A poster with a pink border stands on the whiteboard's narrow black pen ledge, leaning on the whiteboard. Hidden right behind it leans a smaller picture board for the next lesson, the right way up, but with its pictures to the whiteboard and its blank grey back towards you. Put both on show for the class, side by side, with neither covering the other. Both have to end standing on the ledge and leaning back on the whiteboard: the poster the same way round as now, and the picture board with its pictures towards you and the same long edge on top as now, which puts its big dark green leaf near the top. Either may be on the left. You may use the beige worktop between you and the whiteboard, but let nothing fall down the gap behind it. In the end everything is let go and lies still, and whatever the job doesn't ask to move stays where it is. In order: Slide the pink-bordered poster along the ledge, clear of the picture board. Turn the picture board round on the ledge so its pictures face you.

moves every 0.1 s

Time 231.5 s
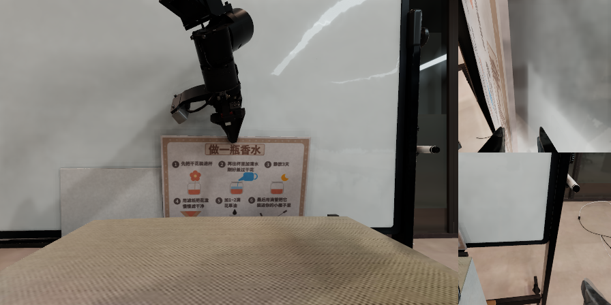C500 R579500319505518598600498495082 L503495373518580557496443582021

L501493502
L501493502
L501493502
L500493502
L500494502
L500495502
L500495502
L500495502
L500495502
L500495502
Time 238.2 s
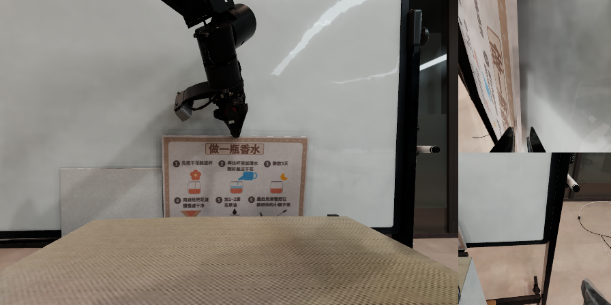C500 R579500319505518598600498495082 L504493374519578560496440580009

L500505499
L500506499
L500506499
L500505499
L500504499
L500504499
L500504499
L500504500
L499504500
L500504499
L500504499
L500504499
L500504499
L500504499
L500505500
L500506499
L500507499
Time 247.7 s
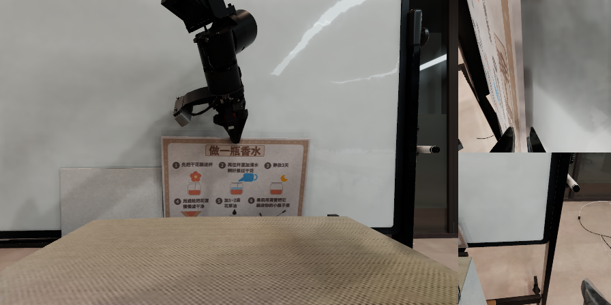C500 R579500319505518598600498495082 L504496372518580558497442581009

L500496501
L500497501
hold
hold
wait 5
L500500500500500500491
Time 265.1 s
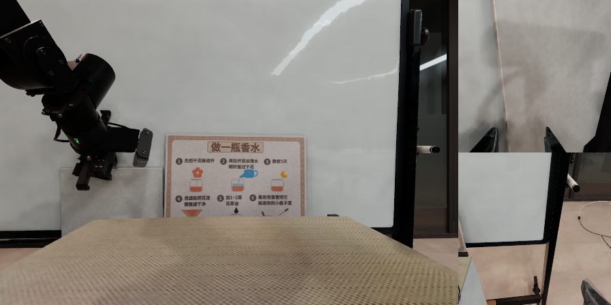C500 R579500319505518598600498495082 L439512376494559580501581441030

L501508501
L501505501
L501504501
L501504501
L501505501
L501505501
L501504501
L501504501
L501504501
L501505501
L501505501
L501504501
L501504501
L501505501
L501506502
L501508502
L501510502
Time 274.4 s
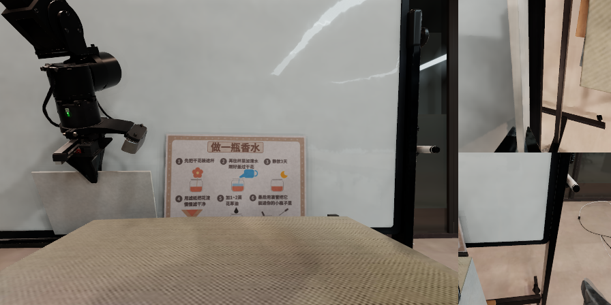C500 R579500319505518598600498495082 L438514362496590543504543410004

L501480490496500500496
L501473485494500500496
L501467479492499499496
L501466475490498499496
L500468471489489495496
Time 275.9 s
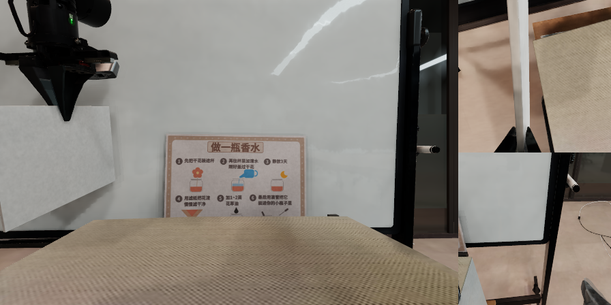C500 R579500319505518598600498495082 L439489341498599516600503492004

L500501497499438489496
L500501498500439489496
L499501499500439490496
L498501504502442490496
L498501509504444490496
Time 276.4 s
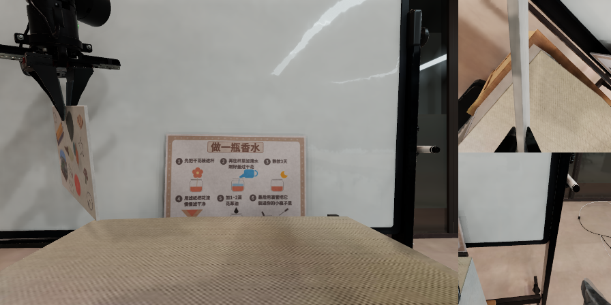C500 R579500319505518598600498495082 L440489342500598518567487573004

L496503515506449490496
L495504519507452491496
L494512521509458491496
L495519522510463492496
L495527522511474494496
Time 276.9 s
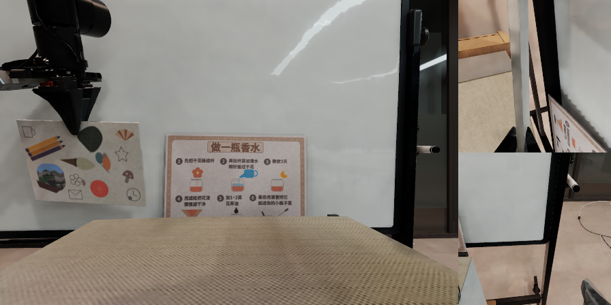C500 R579500319505518598600498495082 L439495350499596529507471595004

L495528524513483496496
L495530523511492499496
L495530523510496500496
L496529520507498501496
L496529517504499502496
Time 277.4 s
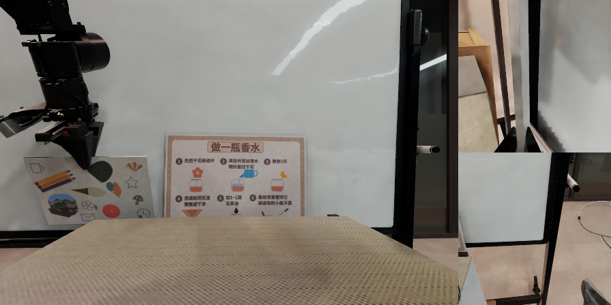C500 R579500319505518598600498495082 L438509359499591542496458591004

L497522513500499502496
L497516509498499502496
L497508504
L498502503
L498500502
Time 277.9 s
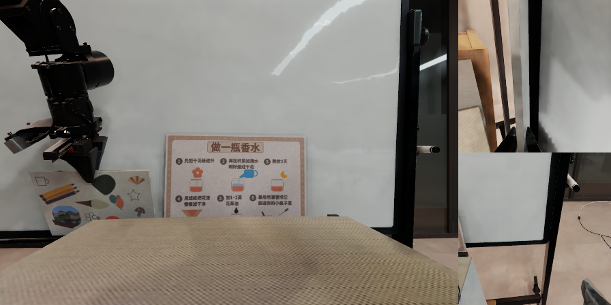C500 R579500319505518598600498495082 L437514361499591541495459591004

L497501501
L497502501
L498502501
L498502501
L498502500
L498502500
L498502500
L498502500
L498502500
L498502500
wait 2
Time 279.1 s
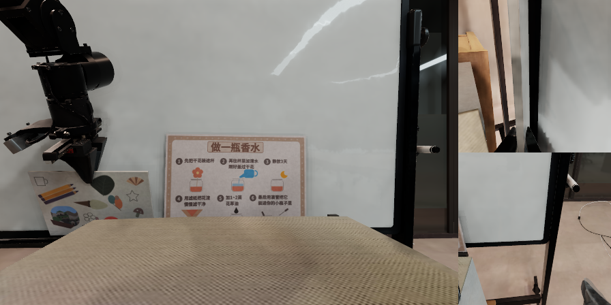C500 R579500319505518598600498495082 L437515362497591541495459591004

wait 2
L500503502
L500506504
L500508506501500500496
L500507507
L499505505
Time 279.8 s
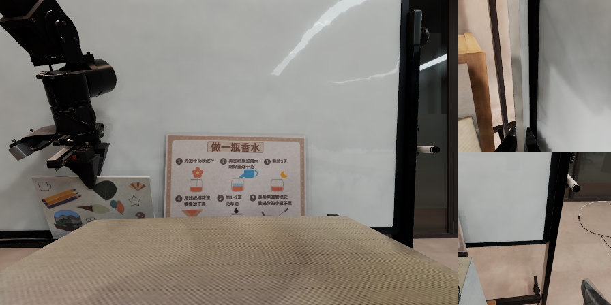C500 R579500319505518598600498495082 L437517364497591541496458591004

L498505503501500500496
L499503501501500500514
L499502500500500500510
L499502499499500500507
L499502499
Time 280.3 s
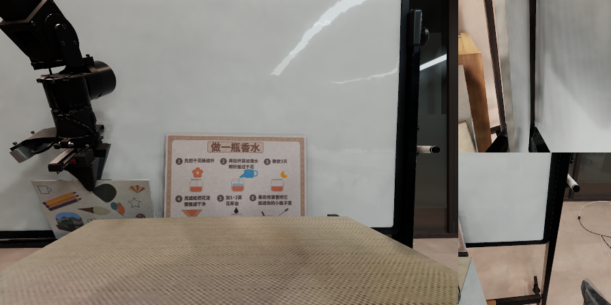C500 R579500319505518598600498495082 L437518364497590543496457590013

L499502499
L500501499
L499498502502500500500
L499496505504500500500
L499493508508500500500
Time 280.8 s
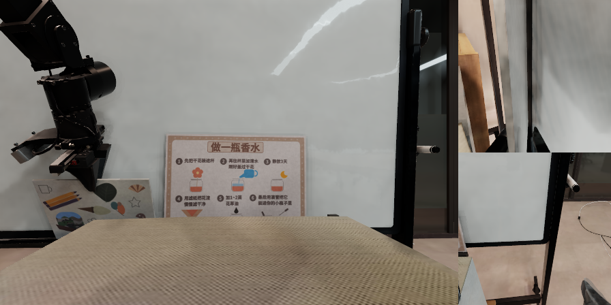C500 R579500319505518598600498495082 L437518365497589545496455589013

L499489509511500500500
L499487510514500500500
L500487511515500500500
L500489509513500501500
L500490508511500501500
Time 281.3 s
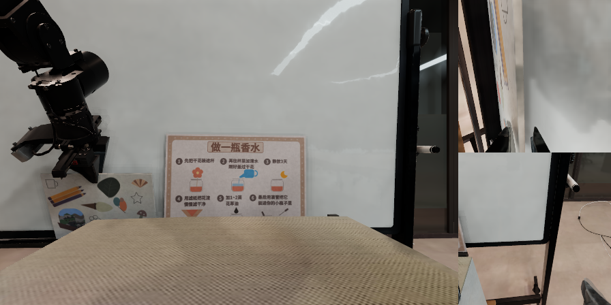C500 R579500319505518598600498495082 L436514369496579561496439579013

L500493505507500500500
L500495503504500500500
L500496501
L500497500
hold
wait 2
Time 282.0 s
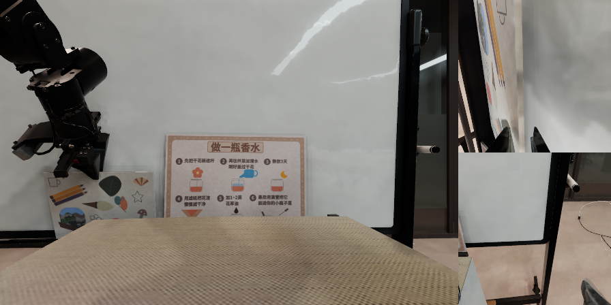C500 R579500319505518598600498495082 L436513370496576564496435576013

hold
hold
hold
L500499500
L500498500
L501498500
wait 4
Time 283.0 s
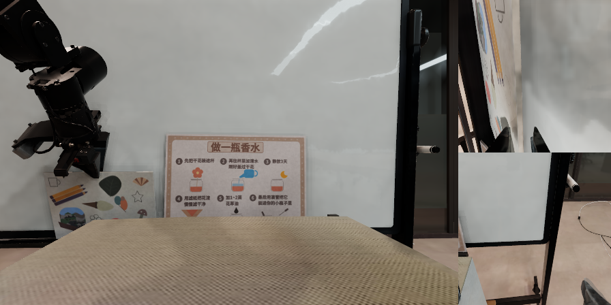C500 R579500319505518598600498495082 L436512370496576565496435576013

L500499500499500500486
L500499500500500500486
L500500500500500499494
L500500501500500499494
L501500501500500499494
L501497501
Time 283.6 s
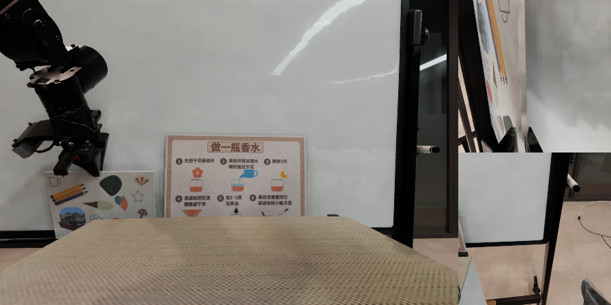C500 R579500319505518598600498495082 L436512370496577564497436577006

L501494500
L502493500
L502492500499501499494
L502494500498501499494
L502496498497500499494
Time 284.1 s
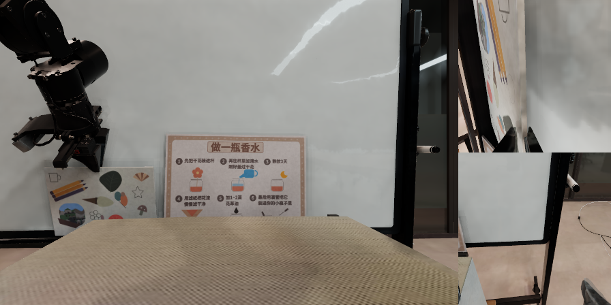C500 R579500319505518598600498495082 L436510370496578562497438578006

L501498498497500499494
L501499498497500499494
hold
hold
L502501501
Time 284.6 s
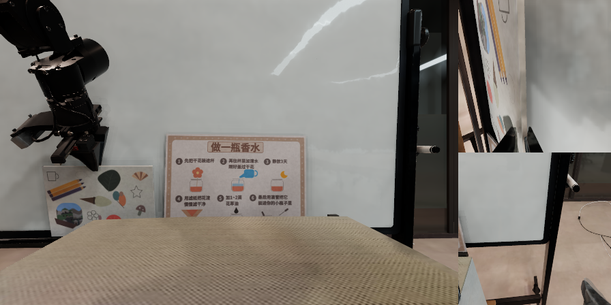C500 R579500319505518598600498495082 L436509369496580560497440580006

L502500502
hold
hold
hold
hold
hold
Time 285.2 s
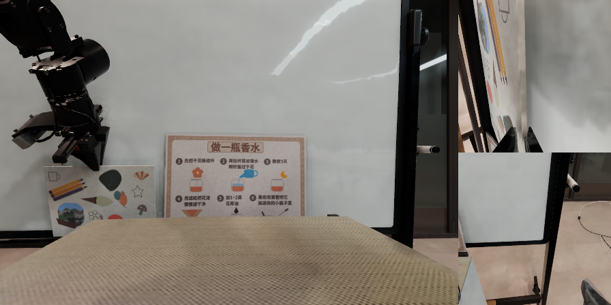C500 R579500319505518598600498495082 L436509369497580560496440580006

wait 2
L500501500499500500494
L500501500498500500494
L500502499497500500494
L500503498496500500494
L500503498496500500494
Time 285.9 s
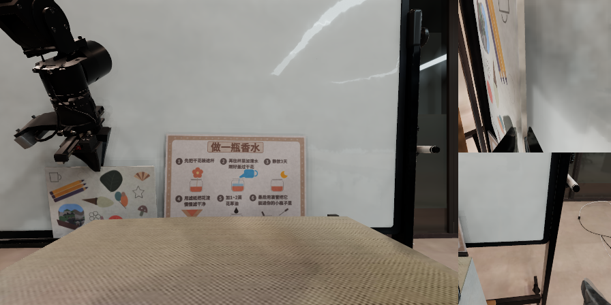C500 R579500319505518598600498495082 L437510369497582557496443582006

L499502498496500500494
L499501498497500500494
L499501498
L499501498
L499501499
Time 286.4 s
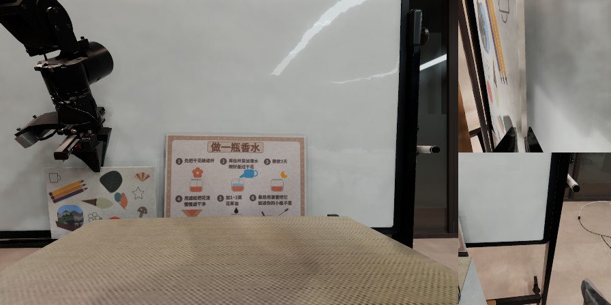C500 R579500319505518598600498495082 L437510369497584555497445584006

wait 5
L499500499499500500514
L499500500499500500510
L499500500500500500507
L500502498
L500503498
L500503498
L500502500
L500501501502500500500
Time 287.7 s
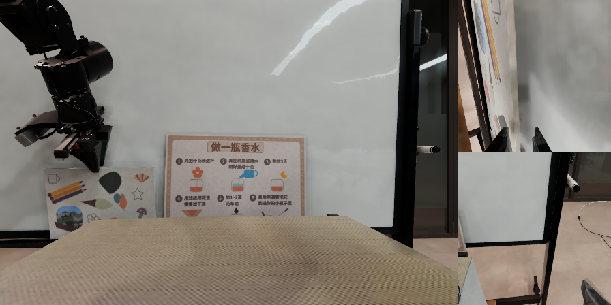C500 R579500319505518598600498495082 L437509369497584555496445583015

L500501503504500500505
L499500505505500500505
L499498505506500501506
L499497505506500501500
L499498503504500501500
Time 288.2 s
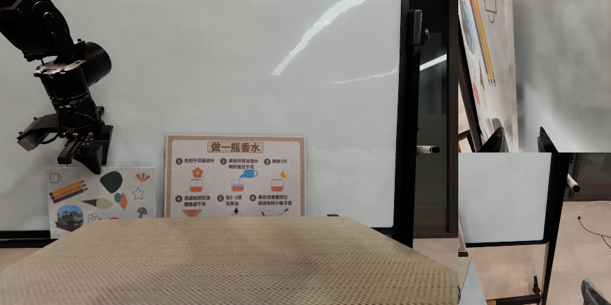C500 R579500319505518598600498495082 L437509371497580560496440580022

hold
hold
L499500498
L499500498
hold
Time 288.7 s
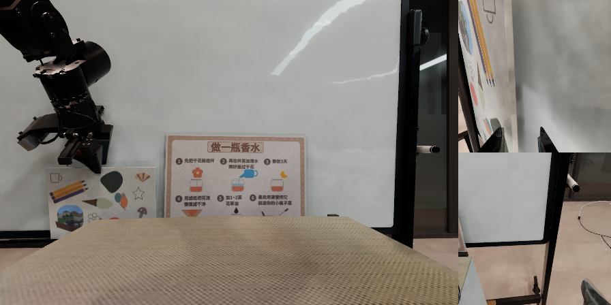C500 R579500319505518598600498495082 L436509372497579561496439579022

hold
hold
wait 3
L500498502507500501510
L500496504514500501510
L499495505520500501510
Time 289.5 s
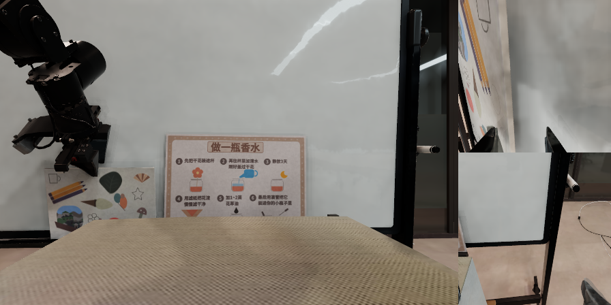C500 R579500319505518598600498495082 L435510371496572569497431572032

L500493506523501501506
L501493507523500501500
L501492507521500501500
L501493507516500500494
L501496507510500500494
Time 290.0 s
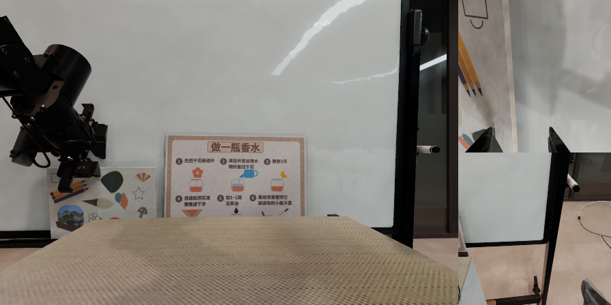C500 R579500319505518598600498495082 L436508373495550586498413550033

L501500508505501500487
L500505506502501500490
L500504506500501500494
L500503507
L501501506
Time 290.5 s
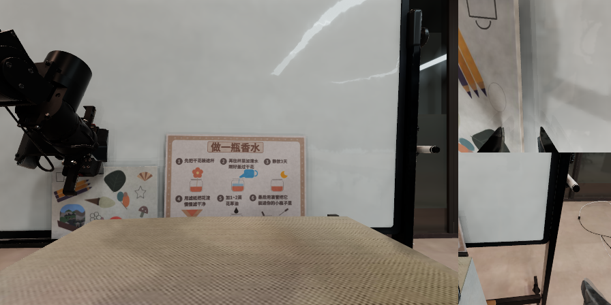C500 R579500319505518598600498495082 L436509375495548588499412548022

L501502504
L502499501
L502497499
L502493490500501499514
L502490482500500499514
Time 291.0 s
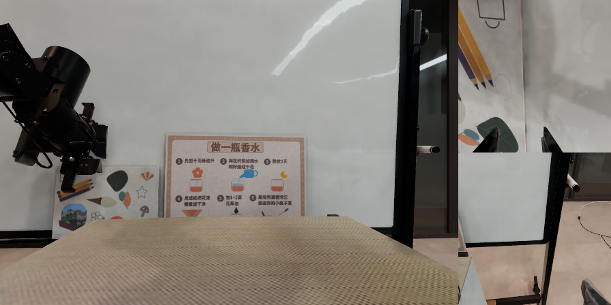C500 R579500319505518598600498495082 L435507374495547588499412547030

L503491465500500499526
L504493452499500500519
L503496446499500500529
L502497446499499499520
L502501457498499499521
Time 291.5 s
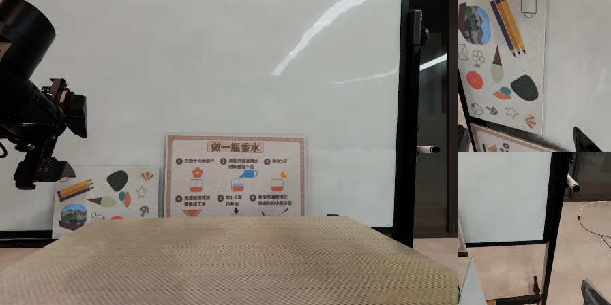C500 R579500319505518598600498495082 L437502351496546589499411546072

L501503468498499500512
L500505483498500500507
L499504493
L500503499
L500503500
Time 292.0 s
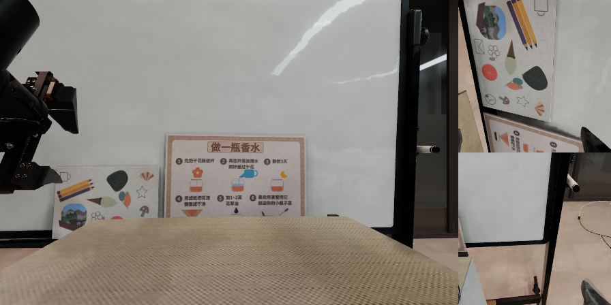C500 R579500319505518598600498495082 L438503345496547588499412547080

L500503500
L500502500
L500502500
L500503500
L500502500
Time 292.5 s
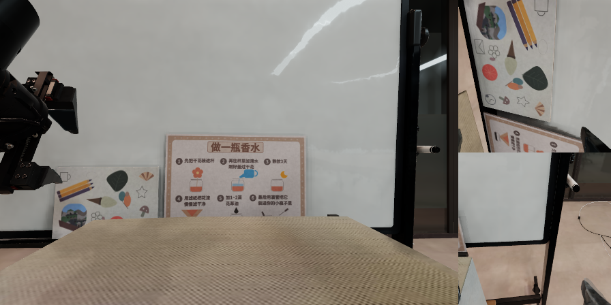C500 R579500319505518598600498495082 L438503345496547588499412547080

L500502500
L500502500
L500502500
L500503500
L501502500
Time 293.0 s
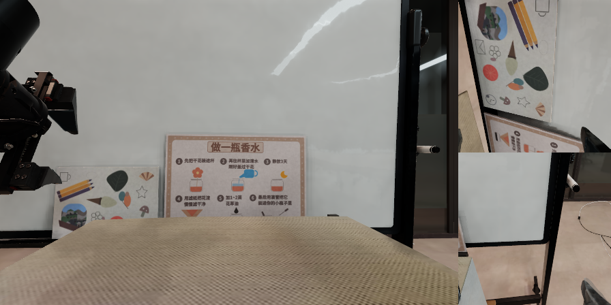C500 R579500319505518598600498495082 L437503345496547588499412547080

hold
hold
hold
hold
hold
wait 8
done
